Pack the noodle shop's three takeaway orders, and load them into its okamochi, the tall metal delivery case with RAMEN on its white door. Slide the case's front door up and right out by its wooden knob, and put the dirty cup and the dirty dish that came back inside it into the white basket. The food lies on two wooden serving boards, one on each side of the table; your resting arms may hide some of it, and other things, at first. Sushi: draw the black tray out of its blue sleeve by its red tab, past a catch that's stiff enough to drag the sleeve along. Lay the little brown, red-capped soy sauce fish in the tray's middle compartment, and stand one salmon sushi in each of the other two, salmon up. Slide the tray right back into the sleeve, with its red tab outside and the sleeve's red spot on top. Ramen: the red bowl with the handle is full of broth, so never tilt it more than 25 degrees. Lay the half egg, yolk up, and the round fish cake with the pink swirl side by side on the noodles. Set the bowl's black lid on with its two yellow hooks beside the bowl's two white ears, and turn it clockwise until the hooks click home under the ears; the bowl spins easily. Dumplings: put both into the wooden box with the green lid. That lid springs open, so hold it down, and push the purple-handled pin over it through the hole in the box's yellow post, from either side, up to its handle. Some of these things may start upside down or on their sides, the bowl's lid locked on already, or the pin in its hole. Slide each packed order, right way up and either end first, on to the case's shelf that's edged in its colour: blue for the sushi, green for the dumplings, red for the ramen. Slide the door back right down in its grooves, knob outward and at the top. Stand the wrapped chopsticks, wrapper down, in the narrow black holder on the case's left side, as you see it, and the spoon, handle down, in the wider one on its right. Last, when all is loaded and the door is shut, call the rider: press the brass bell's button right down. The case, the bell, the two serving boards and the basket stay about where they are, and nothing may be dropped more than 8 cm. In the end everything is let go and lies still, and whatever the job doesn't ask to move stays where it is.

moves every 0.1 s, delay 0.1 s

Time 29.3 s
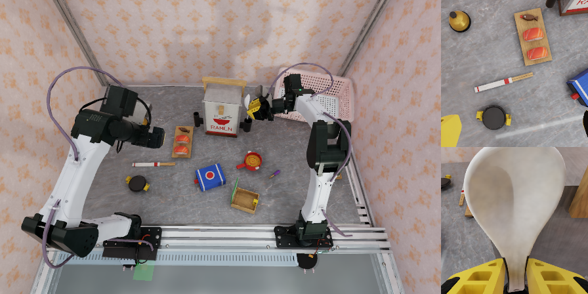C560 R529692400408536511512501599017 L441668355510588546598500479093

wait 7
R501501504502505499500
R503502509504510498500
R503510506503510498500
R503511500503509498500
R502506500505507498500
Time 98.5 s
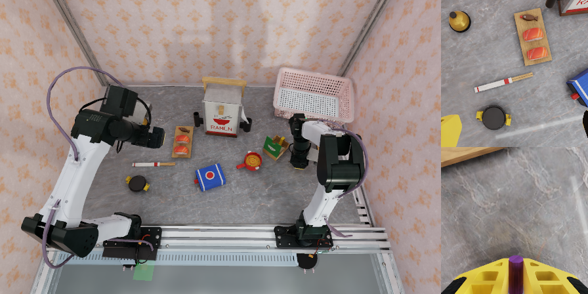C560 R586733360525596490467499405010 L441668355510588546598500479093

R501508501
R501506501501499498500
R501506501
R501506501
R501504501502499498500
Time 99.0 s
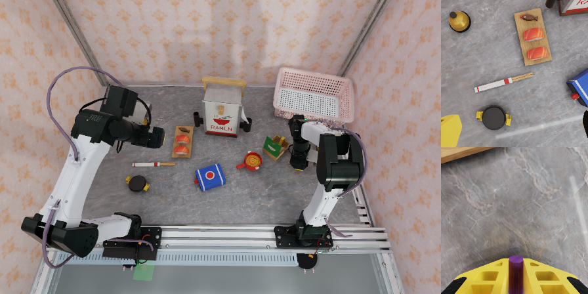C560 R586734359525596490467498405010 L441668355510588546598500479093

R502503501502499498500
R502502500
hold
hold
hold
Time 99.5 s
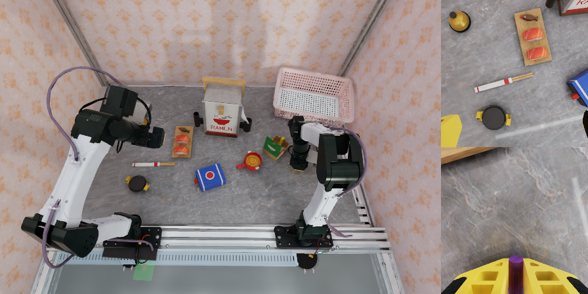C560 R586735360526596491468500405010 L441668355510588546598500479093

hold
hold
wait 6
R499499500500500500522
R499499500500500500522
R500499500500500500514
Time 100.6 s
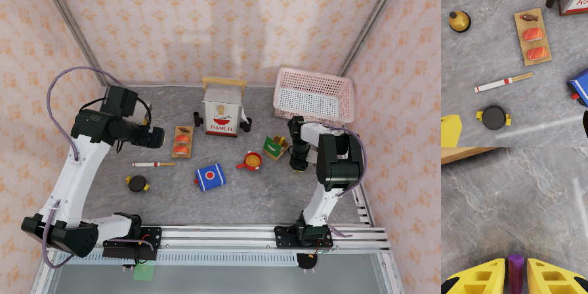C560 R586735360527596491468500405031 L441668355510588546598500479093

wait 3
R499492497498500500500
R499486493496500500500
R497473497498498500500
R495462503500496500500
R495465510504489500500
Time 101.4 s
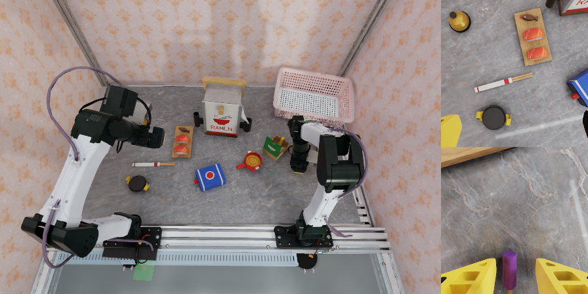C560 R585730359527596491469500405031 L441668355510588546598500479093

R497473511505482500500
R501486504504476499500
R503494502504473499500
R503500502506472499500
R502501507507471500500
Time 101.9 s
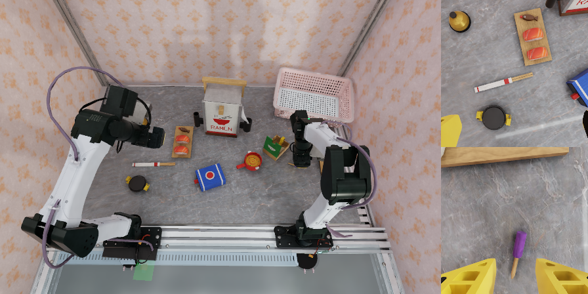C560 R585724360527596504493506400031 L441668355510588546598500479093

R502500511509471500500
R502500513510471501500
R502500513510472501500
R500499514511471502500
R499499515511471502500
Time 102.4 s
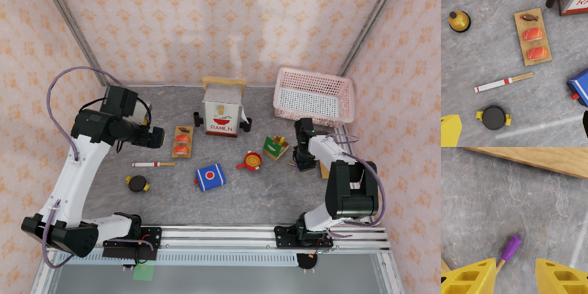C560 R586724358524595518527512404031 L441668355510588546598500479093

R498498516512470503500
R498497516512470503500
R497497516512470503500
R496496516512469503500
R496495517513469502500
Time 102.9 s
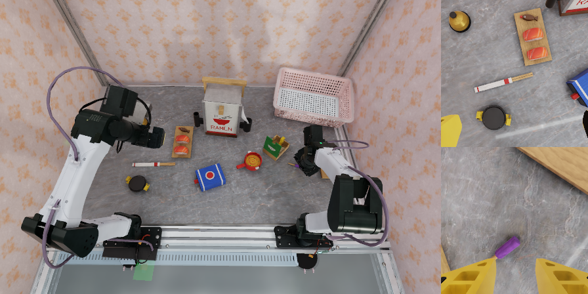C560 R587725357514594531555519419031 L441668355510588546598500479093

R496495516513469502500
R496494516514469502500
R496494516514468503500
R495493516515468503500
R495493516515468503500
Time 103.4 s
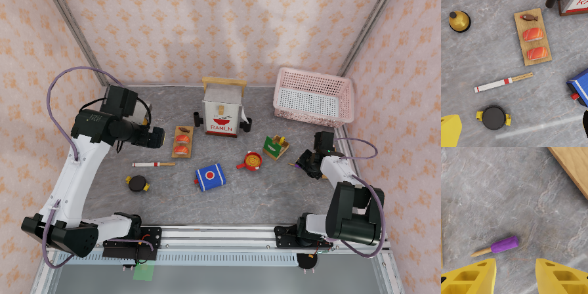C560 R588726356501592540578524442031 L441668355510588546598500479093

R494492515516468502500
R495491515516468502500
R495491515516467502500
R496492514516467502500
R495493513516468502500
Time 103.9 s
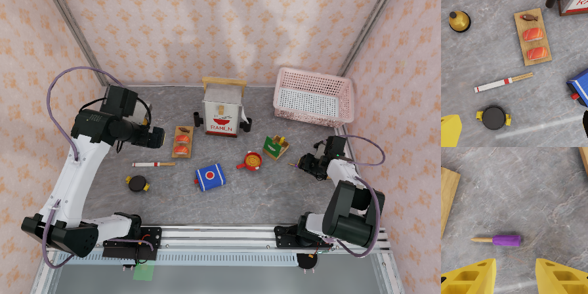C560 R588726356485588546591530473031 L441668355510588546598500479093

R495495512515468503500
R495494512515468503500
R496493511514468503500
R497490511514469504500
R497489511514469504500
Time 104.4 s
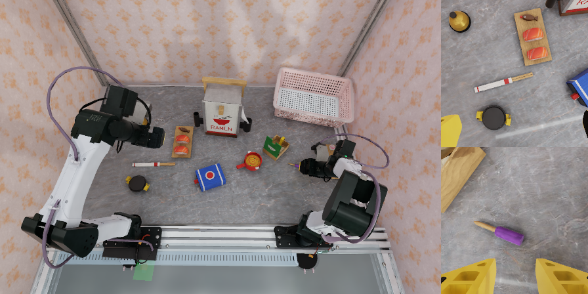C560 R589728356469584545595531507031 L441668355510588546598500479093

R497491509514469505500
R495492506513469505500
R495492504513470506500
R495491504513470506500
R496492504512471507500
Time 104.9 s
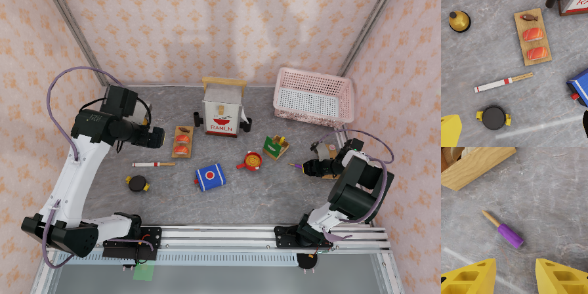C560 R590727356455580539587529541031 L441668355510588546598500479093

R496492503512472507500
R495493501511472508500
R495493500511472508500
R496493500510473508500
R496493499510474508500
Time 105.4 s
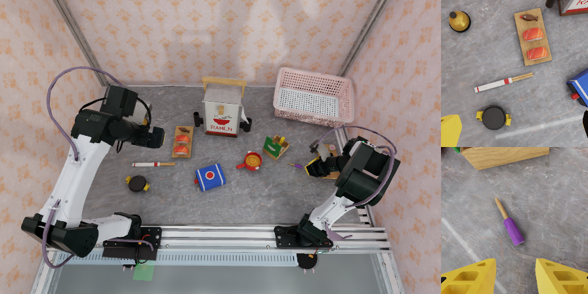C560 R591728357443578527566524571031 L441668355510588546598500479093

R496493498509474509500
R496494498508474509500
R496495499507475509500
R496497500505480508500
R497498500504484508500
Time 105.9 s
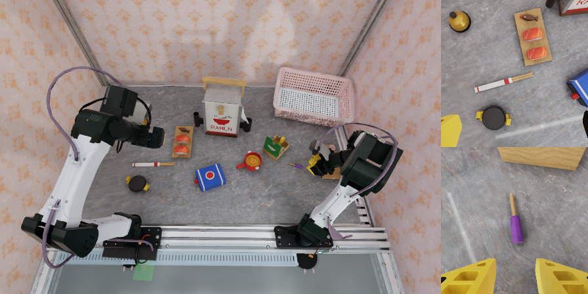C560 R592727358435575515540516590031 L441668355510588546598500479093

R496498499501490507500
R495498498500495507500
R494497498499498507500
R494498499498499508500
R494498499498500507500
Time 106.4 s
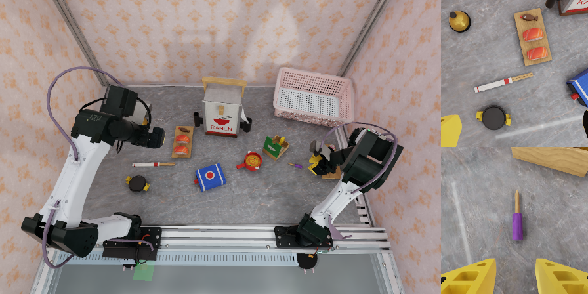C560 R593727357434574512532514594031 L441668355510588546598500479093

R495498500498501507500
R495498500498501507500
R496497501499502506500
R497496502500502504500
R497497502
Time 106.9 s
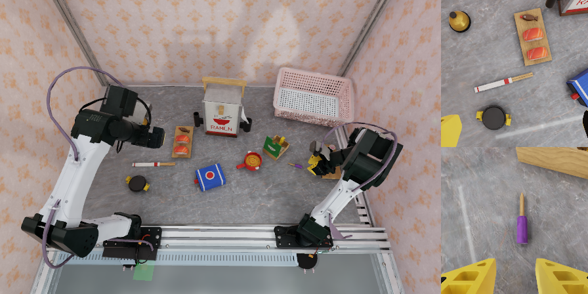C560 R592727357430571509531518594031 L441668355510588546598500479093

R498498501
hold
hold
hold
hold
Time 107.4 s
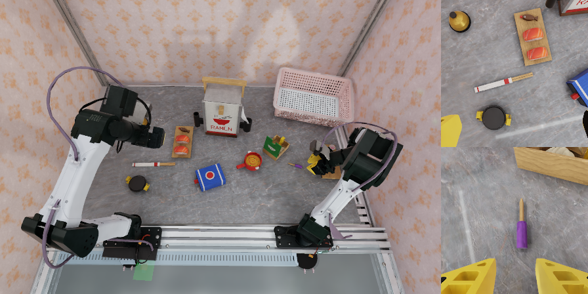C560 R591727357429570510531518593031 L441668355510588546598500479093

R501503506505501498500
R501506512511501497500
R497511513515502496500
R494515513519502494500
R496510513517501493500
R497506516515501493500
R498504516512501494500
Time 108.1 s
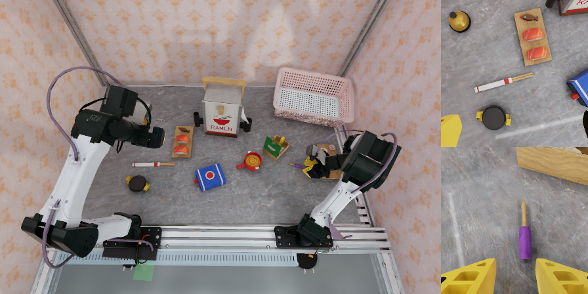C560 R588731358430569519533507594031 L441668355510588546598500479093

R495505512509501495500
R496504509507501496500
R497503509507500496500
R497502509506500497500
R496503507505500497500
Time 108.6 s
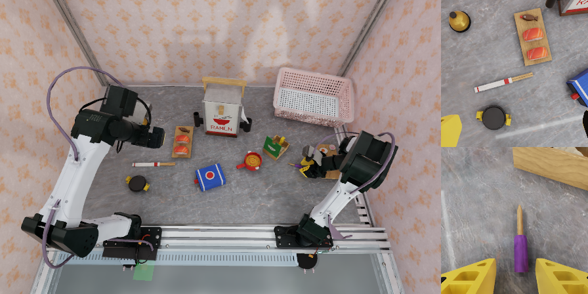C560 R586734359431569521533505594031 L441668355510588546598500479093

R494504506505500497500
R496503506504500497500
R499501507505500497500
R501500507505500497500
R502501507505500497500
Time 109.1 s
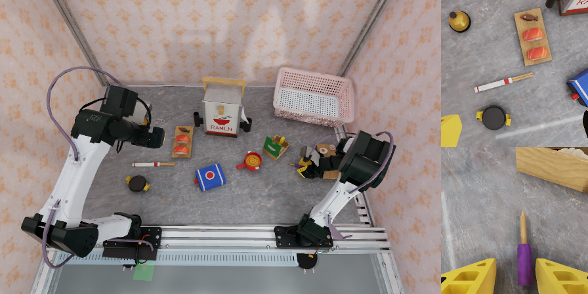C560 R584734358430569520532505594031 L441668355510588546598500479093

R502500507505500496500
R502500507505500496500
R502500506504500497500
R502500504503500497500
R502500503
hold
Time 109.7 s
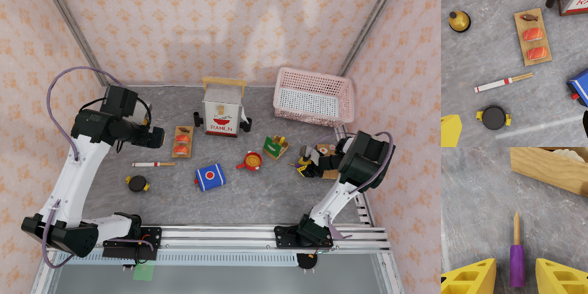C560 R584735360432570523533501595031 L441668355510588546598500479093

hold
hold
hold
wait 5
R500500499500500500494
R500500499500500500494
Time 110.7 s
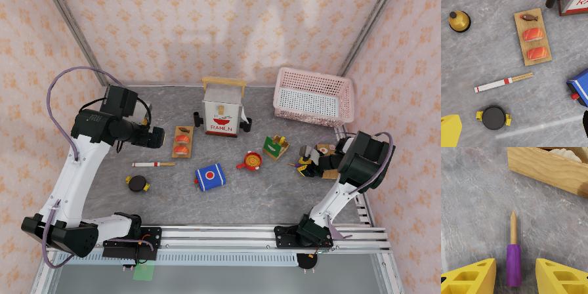C560 R584735360433570523533500595029 L441668355510588546598500479093

R500500499500500500488
R500500499500500500488
R500500499500500501489
R500500499500500501491
R500500499500500500493
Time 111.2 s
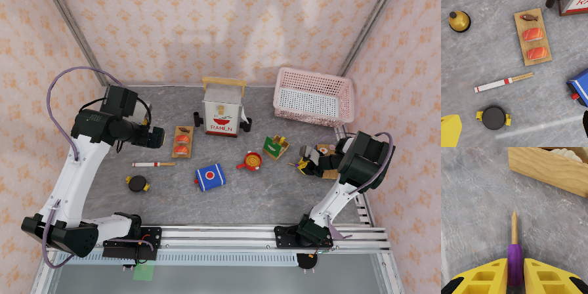C560 R584735360433570523533500595010 L441668355510588546598500479093

R500500499500500500494
R500500499500500500495
R500500500500500500495
R499494498498500501504 L504500504502499499494
R497487495497500502500 L508500508504498499494
R498478496496502502500 L522503512506500498488
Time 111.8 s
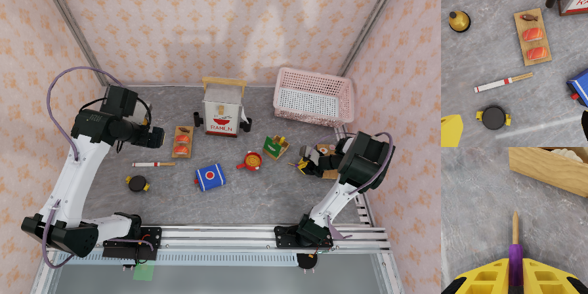C560 R584734360432570523533501595010 L442668355511588547598499479088

R500470499496504503500 L534507515507501497488
R501473501496504502500 L530507514507501497488
R504479506494508504500 L531508516507500497488
R504484508492511506500 L533509518507500497488
R505486511490514507500 L541511518507502497488
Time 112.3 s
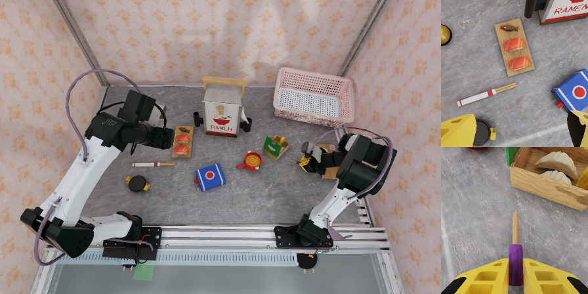C560 R584727360433570523537504593010 L455670357517585550596497472065

R504488510492512506500 L529509516506500498488
R504489510492512507500 L529508516506501498488
R504489511491513508500 L532508515507501498488
R505488513491515509500 L541512515507504497488
R504490512493513508500 L531511513505502498488
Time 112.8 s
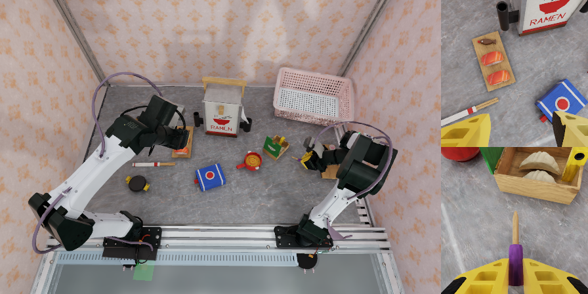C560 R586724363433570525548514587010 L470674359523582552593496464043

R505492511492513509500 L530510514506501498488
R506492512491514509500 L534508515507501497488
R508491515491516509500 L543512514507503497488
R506494512492513509500 L532511513505502498488
R503495513492513509500 L532510513506502497488
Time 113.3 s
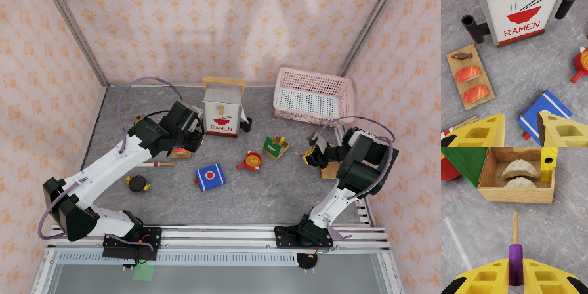C560 R587722365434569529558523578010 L483679361529580553590496458020

R501495517492513509500 L534509514507502497489
R500494521492514509500 L543512513507504497491
R497495522495510507500 L547515514507504497493
R492498522498505506500 L547514514507504497495
R489499522501501504500 L547510515508504496500
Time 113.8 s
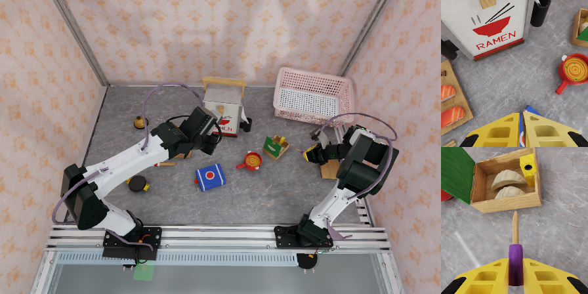C560 R586720368433568530565534568010 L498685363534577554587496450000

R493500520503501503500 L548508515508504495500
R498500518503501503500 L549505516509505495500
R502500516503502502500 L550501517510505494500
R502500515503501502500 L552498517510505493500
R502500515503501502500 L553498516510506494500
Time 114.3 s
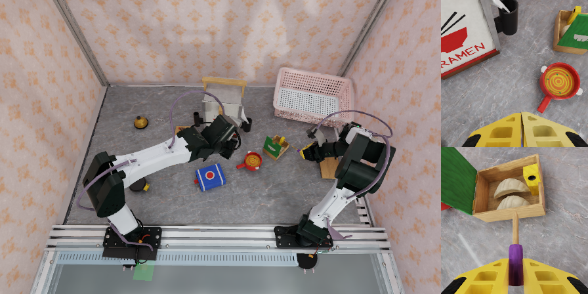C560 R584720369433568530565535567010 L514693365539575553583496444000

R502500515504501502500 L552499516510506494500
R501500512503501502500 L552501515510507495500
R500500507 L551503514510507495500
R499500504 L551503513509507495500
R499500502 L539499511508505495500
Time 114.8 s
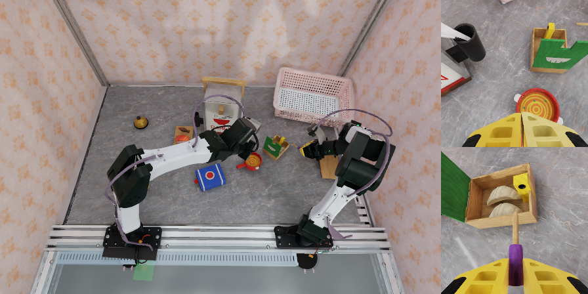C560 R585720373432566532565534568010 L531698367546571553577497436000

L536498511507504496500
L533497510507504496500
L534498510507504496500
L530501507506504497500
L526501506505503497500
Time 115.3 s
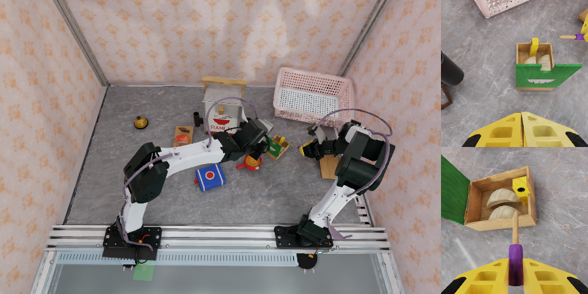C560 R585720373432566533565534568010 L541700369550568553574498433000

L520498506505502497500
L519497506505502497500
L518497506505502497500
L520499506504502497500
L520501505504502497500
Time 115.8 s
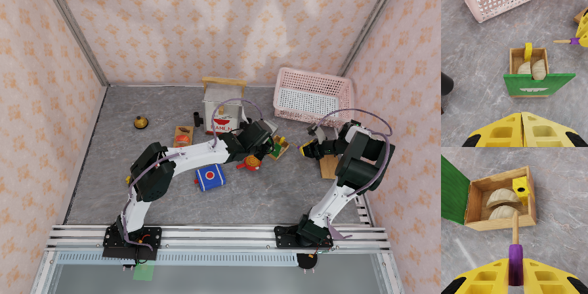C560 R585720373432566533565534568010 L545701370551567553573499431000

L520501505504502497500
L518500504504502497500
L516498504504502497500
L513496504504501497500
L512496504504501497500
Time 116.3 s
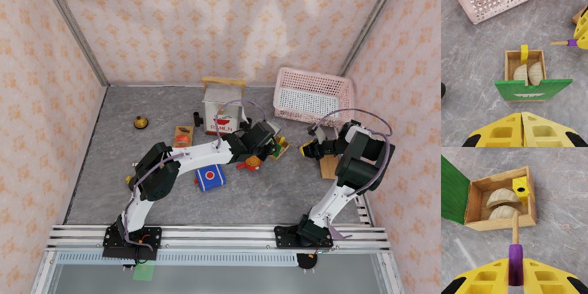C560 R585720373432566533565534568010 L547703370552567553572499431000

L512496504503501497500
L512496504503501498500
L510497503503501498500
L505499502
L502500502
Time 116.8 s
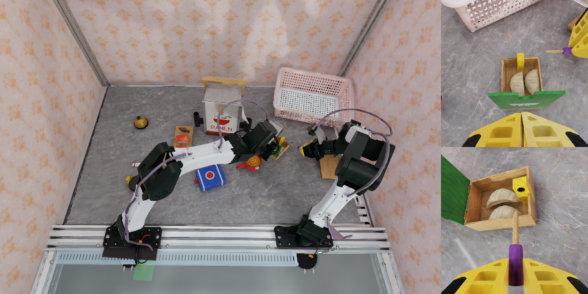C560 R585720373432566533565534568010 L550702370554564554571499430000

L499501502
L498502501
L498502501
L498502501
L498502500
L498502500
L498502500
L499502500
